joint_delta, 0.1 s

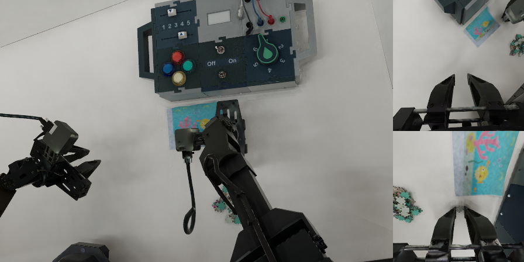R joints 37 34 14 -4 40 -54, 335 -45 14, 3 0 -100, 100 9 3, 16. L joints 4 -11 51 -23 37 57, 282 266 137, 24 -22 -95, -61 -79 3, 30. Camera 292 -200 859, 7 29 -95, 2 -96 -29

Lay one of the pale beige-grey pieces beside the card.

R500504499502496501495 L500500500500500500499
